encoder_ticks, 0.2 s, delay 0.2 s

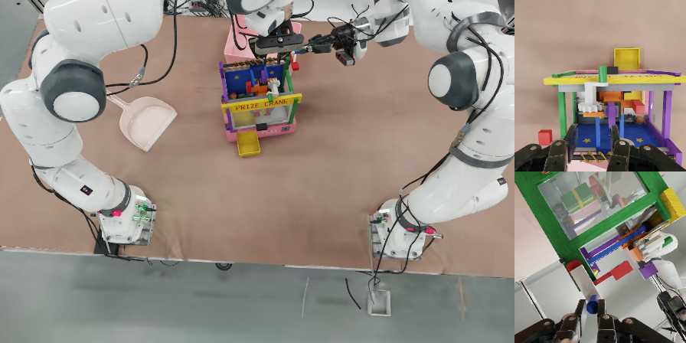R joints 19 27 -7 -105 85 91 78, 529 -119 307, -28 95 -14, -85 -18 50, 14. L joints -33 20 -29 -77 10 96 108, 389 -6 401, 0 -1 -100, -22 98 -1, 36. Camera -207 10 1090, 32 1 -95, 5 -100 1
2265,2350,1974,854,3010,3089,2938,14,1674,2281,1718,1172,2161,3139,3281,36

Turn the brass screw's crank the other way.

2263,2395,1973,911,3006,3085,2951,0,1674,2281,1719,1172,2161,3139,3281,36
